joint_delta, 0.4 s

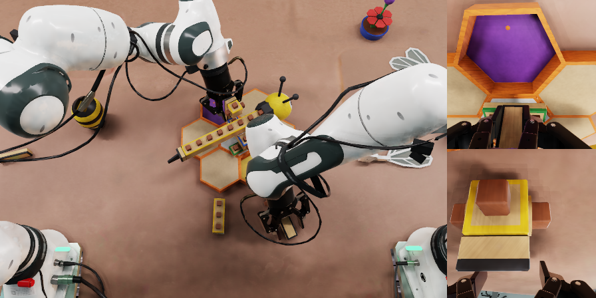R joints 50 26 14 -131 24 121 22, 55 -151 21, -61 -28 -74, 42 -91 -1, 69. L joints -32 41 -13 -93 -22 121 -58, 393 15 67, -43 -25 -87, 49 -87 0, 31. Camera -89 19 1042, 36 1 -93, 0 -100 -2

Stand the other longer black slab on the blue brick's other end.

R500499500498500498501497 L498501501498500505497469
